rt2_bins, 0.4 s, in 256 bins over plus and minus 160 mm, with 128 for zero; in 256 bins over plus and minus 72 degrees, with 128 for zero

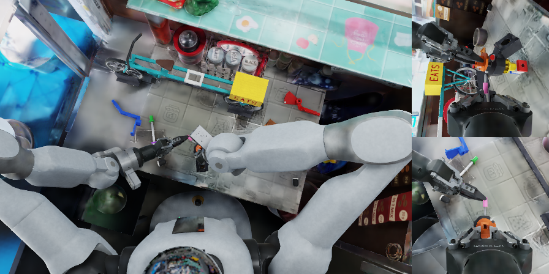R 308 -39 127, 19 19 -96, 70 -71 0, 18. L 351 12 111, 36 -86 -36, -26 28 -92, 9. Camera 160 -41 1182, 17 -1 -98, -6 -100 0

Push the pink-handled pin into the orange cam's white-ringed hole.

0 128 128 121 128 128 128 245 127 127 127 128 128 128 255
